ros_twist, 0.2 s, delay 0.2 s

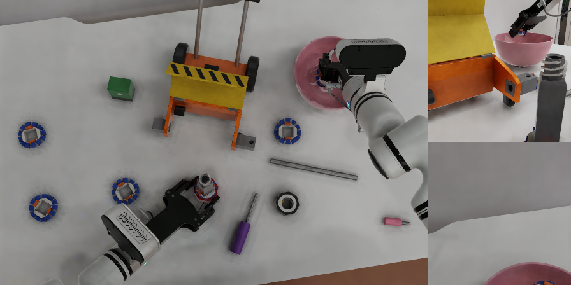R 505 -281 87, 71 -6 -70, -10 -100 -1, 38. L 307 8 15, 53 -75 -39, -82 -58 1, 46. Camera 152 9 975, 25 -4 -97, -15 -99 0

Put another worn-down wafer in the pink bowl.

right_twist: {linear: {x: -0.001, y: 0.004, z: -0.028}, angular: {x: 0.00, y: 0.00, z: 0.00}}
right_gripper: {position: 0.000}
left_twist: {linear: {x: 0.000, y: 0.000, z: 0.000}, angular: {x: 0.00, y: 0.00, z: 0.00}}
left_gripper: {position: 0.001}
